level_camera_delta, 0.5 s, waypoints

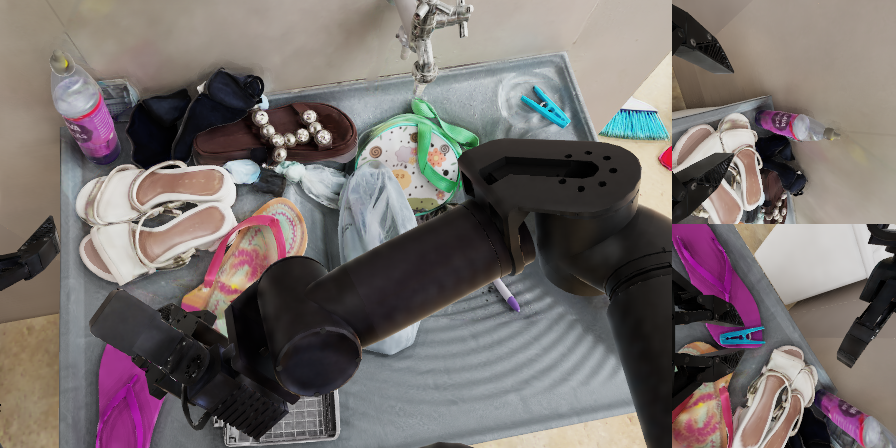R -236 701 123, -57 75 35, 51 -1 86, 32. L -405 634 259, 7 57 82, 100 1 -9, 103. Camera 769, 0 93 36, 100 0 0

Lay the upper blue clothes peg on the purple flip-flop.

R513480493500500501501
